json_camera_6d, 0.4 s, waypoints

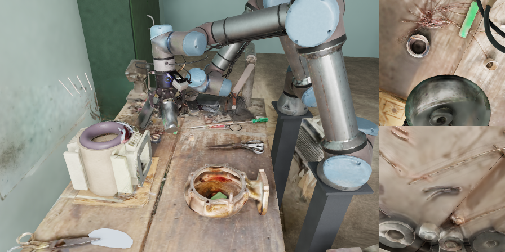R -43 -69 1407, -23 42 87, -91 22 -35, 26. L -80 -47 1092, 5 91 41, 96 -16 24, 64. Camera 713, 0 -84 -53
{"right": {"position": [-0.043, -0.069, 1.407], "rotation": [0.343, 0.878, -0.334, -0.910, 0.222, -0.350], "gripper": 0.026}, "left": {"position": [-0.080, -0.047, 1.092], "rotation": [-0.283, -0.383, 0.879, 0.958, -0.160, 0.239], "gripper": 0.064}}

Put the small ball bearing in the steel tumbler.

{"right": {"position": [-0.034, -0.099, 1.329], "rotation": [0.381, 0.673, -0.634, -0.919, 0.198, -0.342], "gripper": 0.000}, "left": {"position": [-0.079, -0.047, 1.092], "rotation": [-0.284, -0.382, 0.880, 0.958, -0.160, 0.239], "gripper": 0.025}}
